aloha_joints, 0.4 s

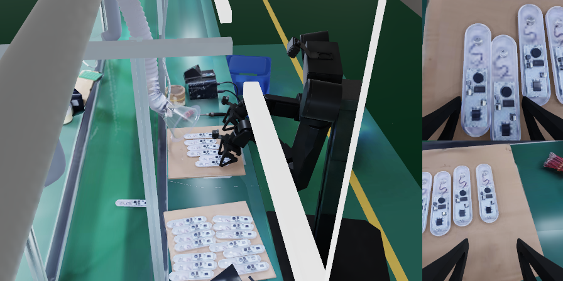R joints 12 16 4 -116 -13 -5 57, 350 -240 57, 70 5 -71, 9 -100 1, 59. L joints 7 11 -53 85 -15 64 -72, 343 -50 14, 55 9 -83, 20 -98 3, 75. Camera 163 1561 1213, 11 -82 -56, -99 -14 0
[0.121, 0.192, -0.918, 1.489, -0.264, 1.121, -1.264, 0.75, 0.217, 0.274, 0.063, -2.018, -0.231, -0.085, 0.993, 0.59]

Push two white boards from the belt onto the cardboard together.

[0.154, 0.120, -0.982, 1.569, -0.289, 1.091, -1.328, 0.73, 0.217, 0.274, 0.063, -2.018, -0.231, -0.085, 0.993, 0.60]
